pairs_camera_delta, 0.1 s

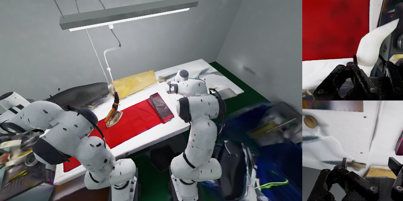R 246 -142 1213, 2 16 99, -89 45 -6, 88. L -720 210 849, 1 69 73, -88 36 -32, 46. Camera 1089, -3 -62 -78

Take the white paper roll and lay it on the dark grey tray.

R: position x=+53 y=-12 z=+38 rotation rx=+4.2 ry=+3.8 rz=+7.6 grip=-1 | L: position x=-35 y=+41 z=-13 rotation rx=-0.9 ry=-12.1 rz=-6.3 grip=-40
